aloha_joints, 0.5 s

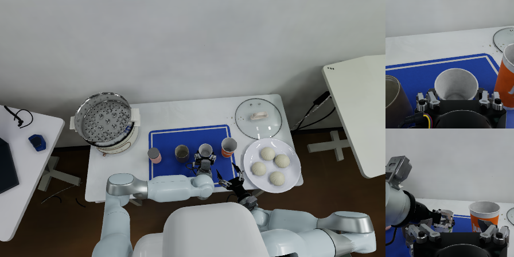R joints -47 20 -55 115 40 37 43, 379 -186 156, 92 34 -21, 32 -94 -10, 90. L joints 10 -79 72 -88 -86 -6 -70, 502 -107 73, 78 -14 -61, -18 -98 0, 68. Camera 66 -16 1313, 42 -2 -91, -9 -100 -1
[0.179, -1.373, 1.254, -1.541, -1.508, -0.100, -1.214, 0.75, -0.820, 0.355, -0.960, 2.005, 0.704, 0.641, 0.748, 1.00]

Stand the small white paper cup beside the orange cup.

[0.241, -1.381, 1.243, -1.472, -1.437, -0.114, -1.172, 0.60, -0.953, 0.293, -0.879, 1.997, 0.700, 0.756, 0.741, 1.00]
